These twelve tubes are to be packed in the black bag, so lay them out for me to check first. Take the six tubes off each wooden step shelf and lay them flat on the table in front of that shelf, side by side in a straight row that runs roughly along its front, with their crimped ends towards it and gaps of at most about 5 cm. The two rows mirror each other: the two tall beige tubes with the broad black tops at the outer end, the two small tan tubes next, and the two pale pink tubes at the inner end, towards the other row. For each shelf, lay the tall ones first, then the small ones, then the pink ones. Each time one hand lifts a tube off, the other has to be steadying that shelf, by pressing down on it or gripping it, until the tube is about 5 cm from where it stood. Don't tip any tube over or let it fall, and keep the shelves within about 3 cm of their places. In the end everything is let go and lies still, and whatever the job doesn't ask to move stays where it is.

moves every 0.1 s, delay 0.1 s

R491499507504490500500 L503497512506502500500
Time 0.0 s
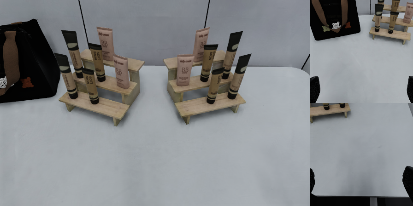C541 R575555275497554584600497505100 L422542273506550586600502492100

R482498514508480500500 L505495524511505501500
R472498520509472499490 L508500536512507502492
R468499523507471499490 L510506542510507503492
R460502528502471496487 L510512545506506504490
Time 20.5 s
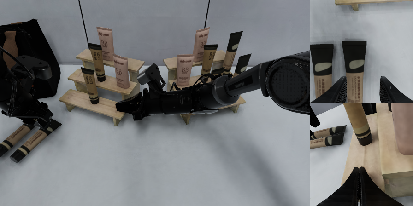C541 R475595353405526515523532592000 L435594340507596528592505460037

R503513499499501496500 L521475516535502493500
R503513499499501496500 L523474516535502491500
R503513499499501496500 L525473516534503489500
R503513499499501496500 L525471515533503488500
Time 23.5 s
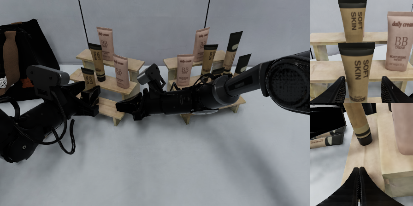C541 R475595353405526515523532592000 L464583362540518590592500460040

R503513499499501496500 L499503510
R503513499499501496500 L499501507
R504513500499501496500 L498500505
R504513500499501496500 L498500504
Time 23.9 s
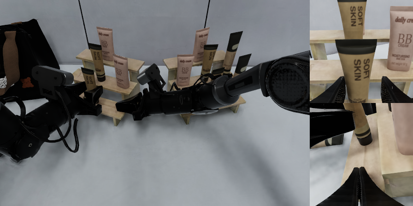C541 R475595353405526515523532592000 L464584364539518590592500460040

R504513499499501496500 L498500504
R503513499499501496500 L498500504
R503513499499501496500 L498500503499498500460
R503513499499501496500 L498500502499498500460
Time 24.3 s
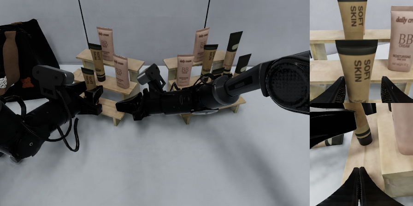C541 R475595353405526515523532592000 L464584364539518590592500460033

R503513499499501496500 L499500501500499500473
R503513499499501496500 L499500500500500500474
R504513499499501496500 L499499500500500501474
R504513500499501496500 L496489495497500502490
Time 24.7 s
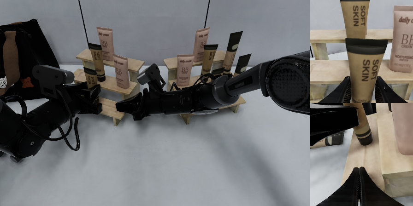C541 R475595353405526515523532592000 L464584364538519591592500461027

R504513500499501496500 L494479490494500503490
R503513499499501496500 L489486486486499508490
R503513499499501496500 L486497483480499511490
R503513499499501496500 L485508482476499513490
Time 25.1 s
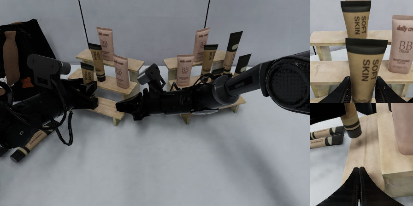C541 R475595353405526515523532592000 L462580362536530588592500462027

R503513499499501496500 L484513482474499514490
R503513499499501496500 L483513483474499514490
R504513499499501496500 L483510485475499514490
R504513499499501496500 L483509485475499513490
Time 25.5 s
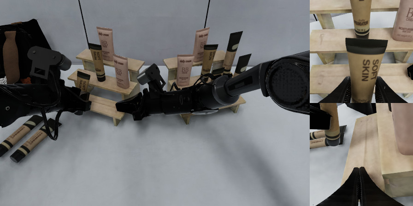C541 R475595353405526515523532592000 L458585355529560575593502462027

R503513499499501496500 L483509485474500513490
R503513499499501496500 L483510485473499512490
R503513499499501496500 L483511484472500512490
R504513499499501496500 L483512483472499511490
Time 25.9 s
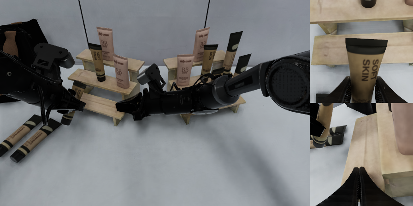C541 R475595353405526515523532592000 L453589350518583553592504462027

R504513500499501496500 L483516482471499511490
R504513499499501496500 L483517481470500511490
R503513499499501496500 L482517481470500511490
R503513499499501496500 L480520471466500511490
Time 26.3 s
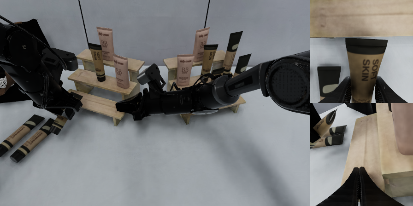C541 R475595353405526515523532592000 L448593344507597523593503462027

R503513499499501496500 L478523461462500511490
R503513499499501496500 L482530466470500509490
R503513499499501496500 L487534476479500506490
R504513500499501496500 L493528489490500503504
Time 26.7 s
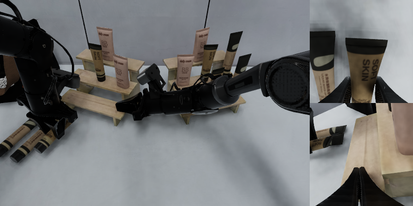C541 R475595353405526515523532592000 L443602334495599487593499463027

R504513500499501496500 L495519497496501501500
R503513499499501496500 L496509501
R503513499499501496500 L497504503
R503513499499501496500 L497502502
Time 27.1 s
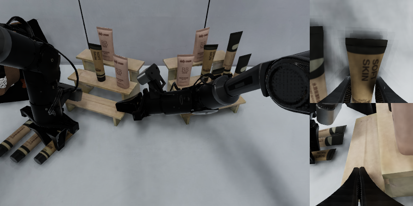C541 R475595353405526515523532592000 L442607331494598480593499463027

R503513499499501496500 L497502502
R504513500499501496500 L497502502
R504513500499501496500 L497502502
R503513499499501496500 L497502501
R503513499499501496500 L498502501
R503513499499501496500 L499502501
R504513499499501496500
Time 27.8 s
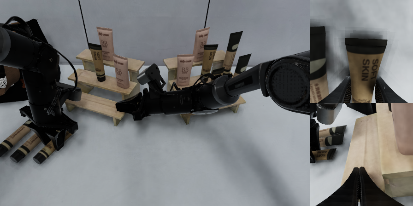C541 R475595353405526515523532592000 L442607331494598480593498463027

R503513499499501496500
R503513499499501496500 L500500500500500500514
R503513499499501496500 L501499500500501500509
R504513500499501496500 L501486499
R504513500499501496500 L502472499
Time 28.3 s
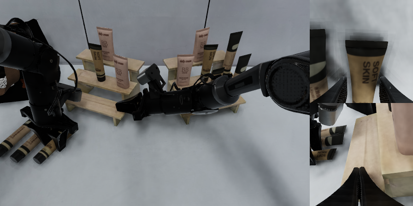C541 R475595353405526515523532592000 L442608332494598481593498462036

R503513499499501496500 L507464511512501496500
R503513499499501496500 L511461522524501493500
R503513499499501496500 L514466524530500491500
R503513499499501496500 L515472522532500490500
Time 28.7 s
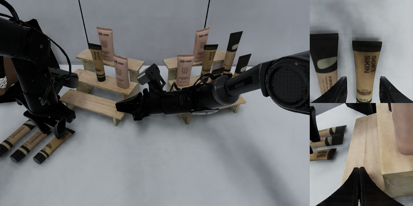C541 R475595353405526515523532592000 L443598338499600501592501461036

R503513499499501496500 L516474518531500490500
R504513500499501496500 L517474517531500490500
R504513500499501496500 L518472518531500489500
R504513499499501496500 L518471519531499488500
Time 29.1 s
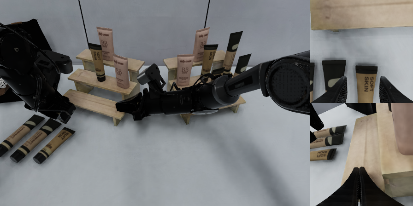C541 R475595353405526515523532592000 L446593344508595530592504461036

R503513499499501496500 L518469519531500488500
R503513499499501496500 L519468519531499487500
R503513499499501496500 L519467518531500486504
R503513499499501496500 L519466518531500485500
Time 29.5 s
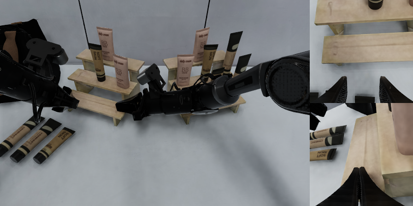C541 R475595353405526515523532592000 L451585351519578560593506463036

R503513499499501496500 L519465517530500485500
R504513499499501496500 L519465517530501485500
R504513500499501496500 L518466516530501485500
R503513499499501496500 L517470515529501485500
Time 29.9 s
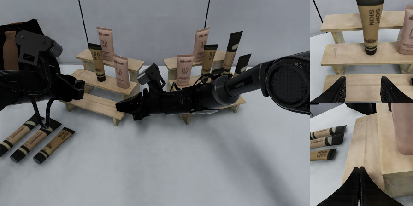C541 R475595353405526515523532592000 L456575358529549582593505464039

R503513499499501496500 L516481512524501486500
R503513499499501496500 L515491511519501487500
R504513499499501496500 L511496506511501491500
R504513499499501496500 L507496501505500494500
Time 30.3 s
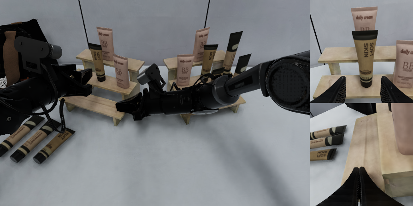C541 R475595353405526515523532592000 L460571363535523591593503463039

R503513499499501496500 L505494499502500496500
R503513499499501496500 L505494499501500497500
R503513499499501496500 L504495499
R504513500499501496500 L504496499
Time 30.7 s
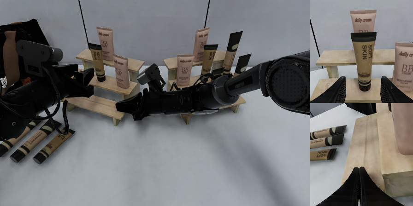C541 R475595353405526515523532592000 L461571364536520591593502463039

R504513500499501496500 L503496499
R503513499499501496500 L501496499
R503513499499501496500 L500497500
R503513499499501496500 L500497500
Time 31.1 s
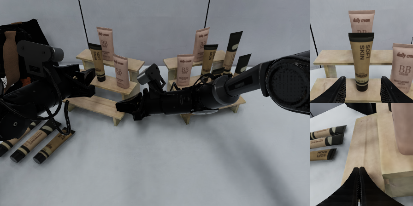C541 R475595353405526515523532592000 L462571363536519591593500464039

R504513499499501496500 L500497500
R504513500499501496500 L500498500
R503513499499501496500
R503513499499501496500
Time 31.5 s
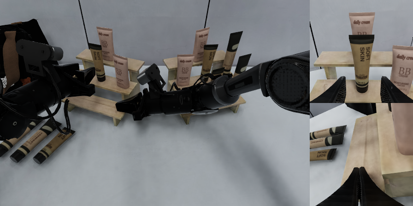C541 R475595353405526515523532592000 L462570363536519591593500464039

R503513499499501496500
R504513499499501496500 L506493518503500499500
R504513499499501496500 L511486537506499498500
R503513499499501496500 L512498538503499499500
R503513499499501496500 L510518529497499501500
R503513499499501496500 L507529517493500503500
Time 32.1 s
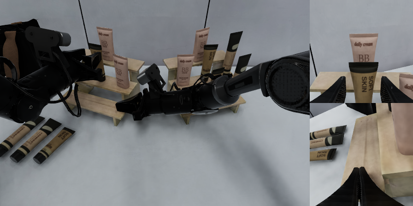C541 R475595353405526515523532592000 L465566374535512593593500465039

R504513499499501496500 L505529512493500503500
R504513500499501496500 L503520508495500502500
R503513499499501496500 L503513506497500502500
R503513499499501496500 L502508504
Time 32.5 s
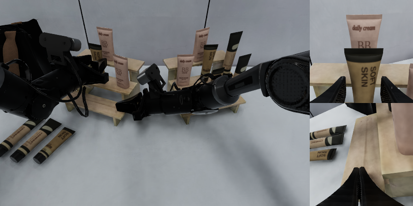C541 R475595353405526515523532592000 L466572377535517592594500465039

R503513499499501496500 L501507502
R504513500499501496500 L500507501
R504513500499501496500 L500507501
R503513499499501496500 L500508501
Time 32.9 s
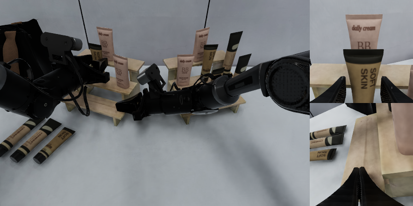C541 R475595353405526515523532592000 L467572378535517592594500465039

R503513499499501496500 L500506501498500501461
R503513499499501496500 L500504501499500501461
R503513499499501496500 L500502500500500501473
R504513499499501496500 L500501500500500500473
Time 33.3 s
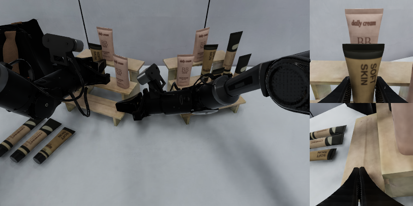C541 R475595353405526515523532592000 L467574378535519592594500465027

R504513499499501496500 L500501500500500500474
R503513499499501496500 L498492493497500501490
R503513499499501496500 L496482487493500503490
R503513499499501496500 L493493476484500506490
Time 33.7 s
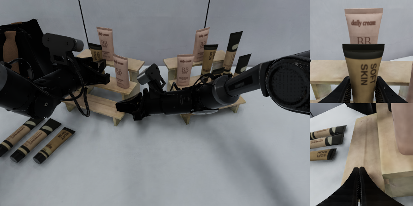C541 R475595353405526515523532592000 L467573377535521591594500465027

R504513500499501496500 L492504470477500508490
R504513499499501496500 L492515466473501509490
R503513499499501496500 L492520465472501510490
R503513499499501496500 L491520466472501510490
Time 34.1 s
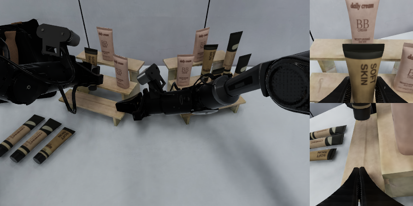C541 R475595353405526515523532592000 L464575368531546583594500465027

R503513499499501496500 L492519467472501510490
R504513499499501496500 L493517468472500510490
R504513499499501496500 L493514470473501510490
R504513500499501496500 L493515470473501510490
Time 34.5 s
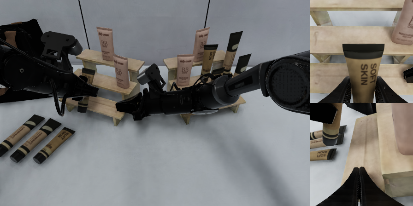C541 R475595353405526515523532592000 L460584356524575562593500464027

R503513499499501496500 L493515469472501510490
R503513499499501496500 L493517469472501510490
R503513499499501496500 L492520469471500511490
R503513499499501496500 L492522469470500511490
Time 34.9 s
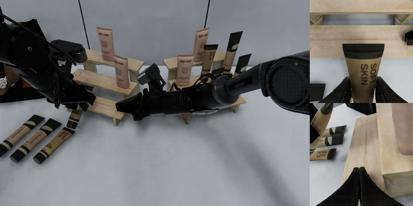C541 R475595353405526515523532592000 L458589347514593535593499463027

R504513499499501496500 L492521468470500511490
R504513500499501496500 L488524461468500513490
R503513499499501496500 L486526455465500514490
R503513499499501496500 L489529464473500510490
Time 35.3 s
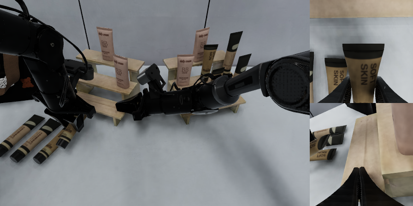C541 R475595353405526515523532592000 L455597336502600501593499463027

R503513499499501496500 L492530476483500507490
R504513499499501496500 L496523489492500503504
R504513499499501496500 L499516496497499501500
R503513499499501496500 L500507500
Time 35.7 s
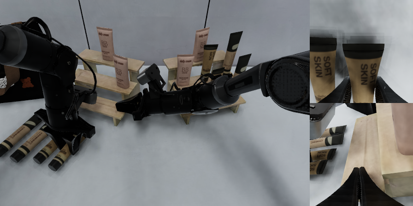C541 R475595353405526515523532592000 L452607327494598481593499463027

R503513499499501496500 L500502501
R503513499499501496500
R504513500499501496500
R504513499499501496500
R503513499499501496500
R503513499499501496500
R503513499499501496500
R504513499499501496500 L499501499500500500514
R504513500499501496500 L499500499500500500509
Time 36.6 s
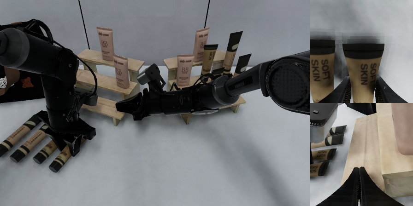C541 R475595353405526515523532592000 L452608327494598481593499463029

R504513500499501496500 L499487499
R503513499499501496500 L499474498501500501500
R503513499499501496500 L505467510513502497500
R503513499499501496500 L512464524525504494500
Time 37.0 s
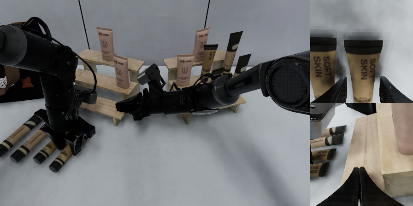C541 R475595353405526515523532592000 L452603328495599484593499464036

R503513499499501496500 L514469527532506492500
R503513499499501496500 L515474525533507492500
R504513499499501496500 L513476522533508492504
R504513499499501496500 L514476521532509491500
